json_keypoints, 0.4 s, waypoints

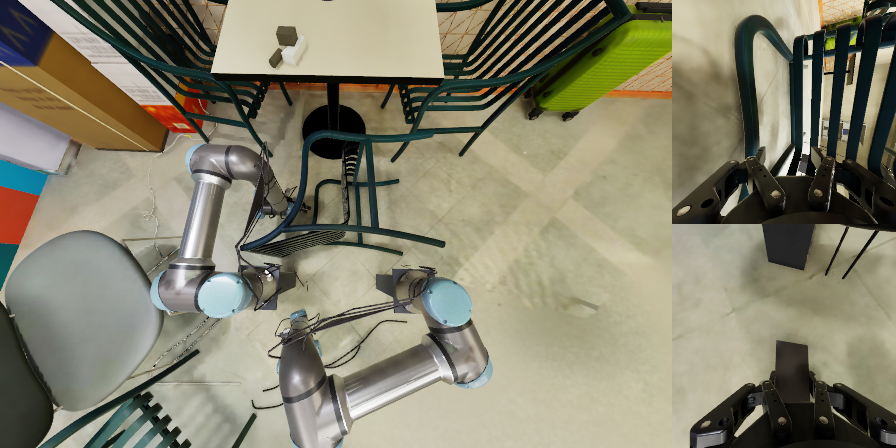R -281 225 40, 17 6 -98, 28 -96 -1, 52. L 428 184 122, -20 -89 -42, -3 -42 91, 75. Camera 76 -3 1250, 23 1 -97, 2 -100 -1
{"right": {"points": [-301.5, 217.8, 157.8, -290.7, 259.1, 40.0, -270.5, 190.2, 39.6]}, "left": {"points": [452.1, 290.5, 172.1, 426.9, 164.1, 165.1, 429.3, 204.1, 79.0]}}

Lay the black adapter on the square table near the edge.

{"right": {"points": [-310.7, 261.3, 318.1, -283.7, 263.7, 200.2, -272.1, 235.7, 206.3]}, "left": {"points": [452.1, 290.5, 172.1, 427.0, 164.2, 165.0, 429.4, 204.0, 79.1]}}
